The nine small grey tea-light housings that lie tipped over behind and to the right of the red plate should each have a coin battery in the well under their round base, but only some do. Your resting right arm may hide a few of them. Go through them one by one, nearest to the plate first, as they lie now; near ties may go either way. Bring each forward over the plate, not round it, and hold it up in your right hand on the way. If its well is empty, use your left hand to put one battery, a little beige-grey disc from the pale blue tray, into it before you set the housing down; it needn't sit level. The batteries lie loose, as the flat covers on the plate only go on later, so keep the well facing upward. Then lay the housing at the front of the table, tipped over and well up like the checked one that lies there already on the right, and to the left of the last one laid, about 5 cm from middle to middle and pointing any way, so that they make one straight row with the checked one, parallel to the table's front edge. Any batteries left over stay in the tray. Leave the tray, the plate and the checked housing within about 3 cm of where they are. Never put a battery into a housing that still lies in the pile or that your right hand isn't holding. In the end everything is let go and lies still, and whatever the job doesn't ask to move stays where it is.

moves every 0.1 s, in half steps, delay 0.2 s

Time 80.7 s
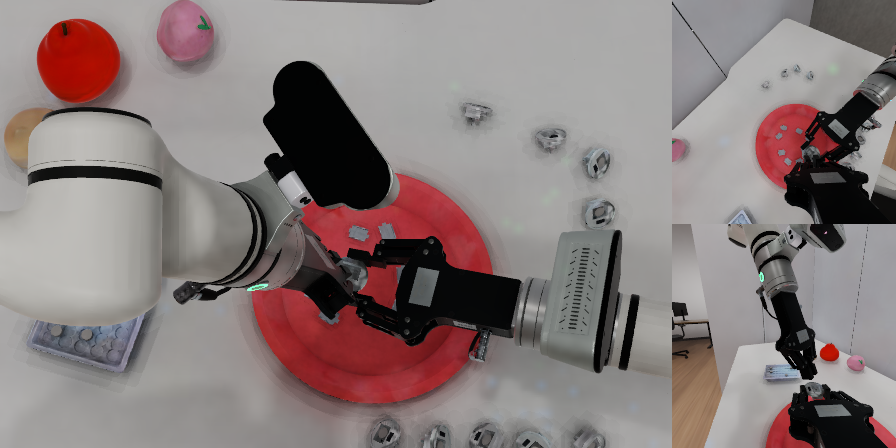C568 R504663302407526527528500596031e602606246 L504659302531593521556500417009e427567280

L514506505
L508504498
L502502498500500498514
L502502498500500498506
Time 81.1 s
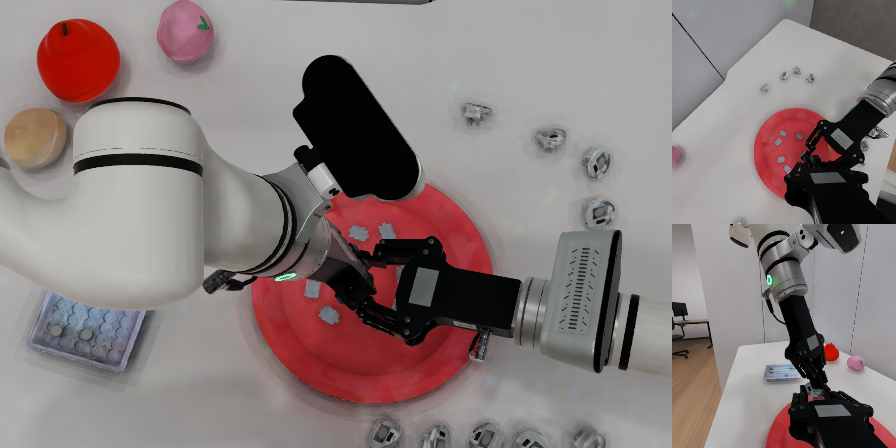C568 R504663302407526527528500596031e602606246 L507661304531593521555500417009e430569281

hold
hold
hold
hold
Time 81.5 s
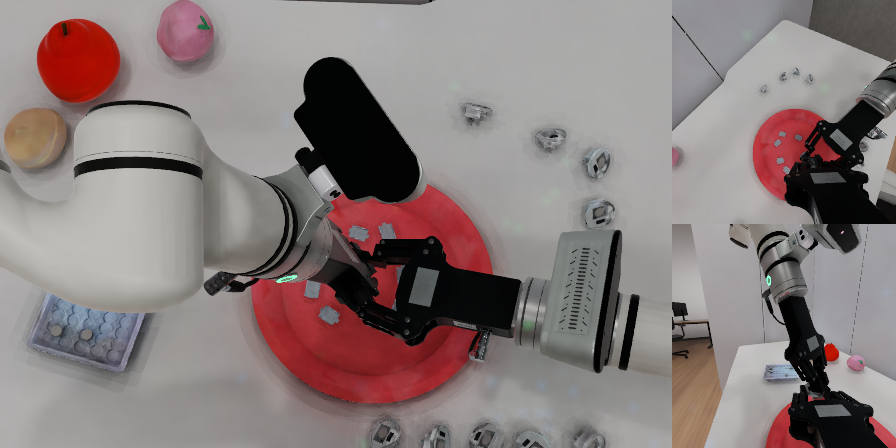C568 R504663302407526527528500596031e602606246 L507661303531593521555500417015e429569281

hold
L490492493
L481484487
L457468478
L440458469
L453474483
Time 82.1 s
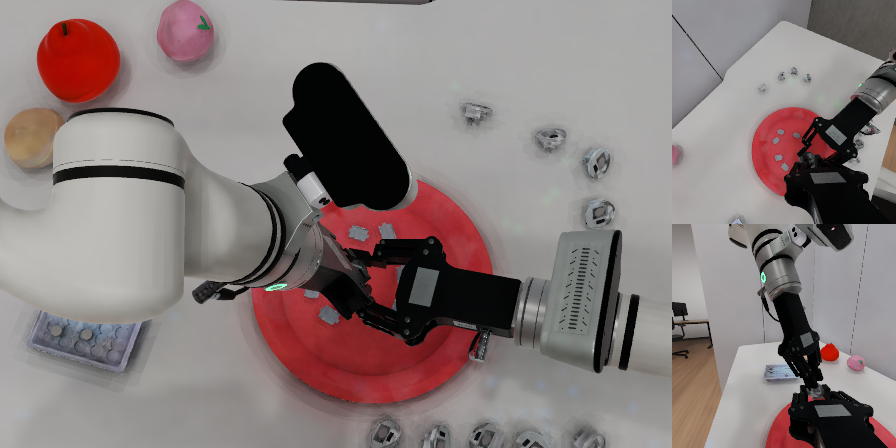C568 R504663302407526527528500596031e602606246 L504657300533592520555499416015e426567280

L478494501
L496498502
hold
hold
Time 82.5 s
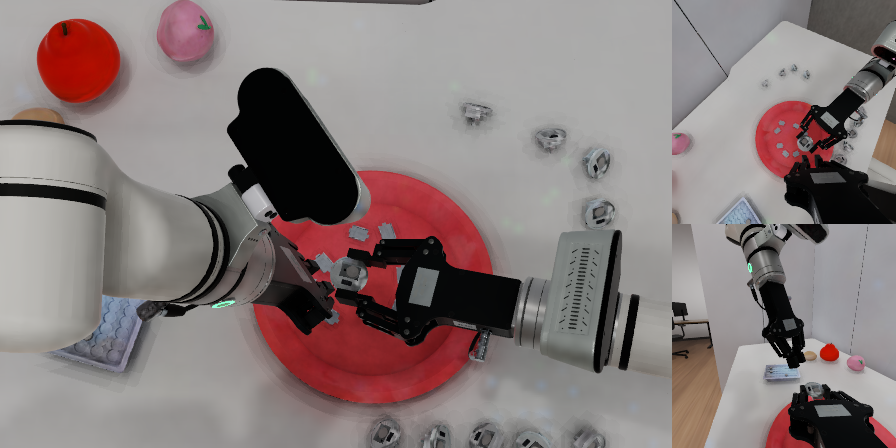C568 R504663302407526527528500596031e603606246 L499654297532593521555500417015e420564277

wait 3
R499508486496500494490 L474510499500500502500
R498516472495502486490 L448518495
R498518464493500480490 L430526494498496504500
R498516466493502476490 L426526494498496504500
